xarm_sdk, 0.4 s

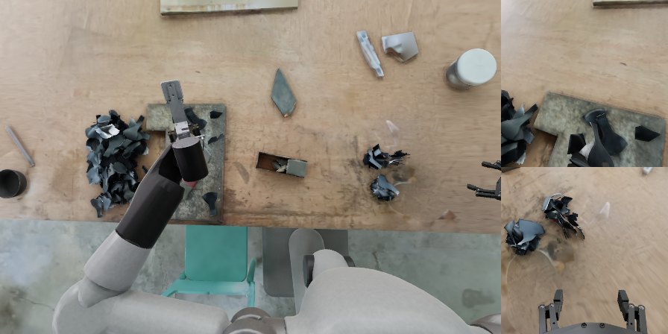R 299 -402 134, 39 58 -71, 82 -57 -3, 69. L 449 454 147, 44 37 -82, 28 -92 -27, 35. Camera 301 192 855, 4 8 -100, -1 -100 -8
right.set_servo_cartesian([298.7, -402.0, 134.0, -177.8, -44.3, 53.4])
right.set_gripper_position(850)
left.set_servo_cartesian([448.7, 453.9, 146.8, -161.9, -30.7, 7.3])
left.set_gripper_position(432)

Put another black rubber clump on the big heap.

right.set_servo_cartesian([298.8, -401.9, 134.0, -177.9, -44.3, 53.4])
left.set_servo_cartesian([390.0, 642.7, 145.8, -155.6, -40.0, 23.9])
left.set_gripper_position(348)
